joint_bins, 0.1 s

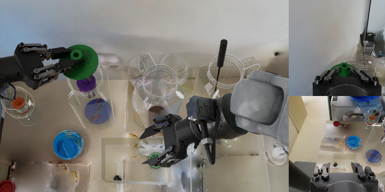R joints -85 -63 38 126 91 11 -36, 311 -40 214, -5 62 -79, 100 9 0, 57. L joints 111 18 -80 -115 -86 17 25, 480 97 336, 42 -80 -42, -89 -46 -1, 24. Camera 115 -36 962, 40 -1 -92, -2 -100 0

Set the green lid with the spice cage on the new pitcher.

128 128 128 128 128 128 128 166 132 128 130 128 131 123 126 31
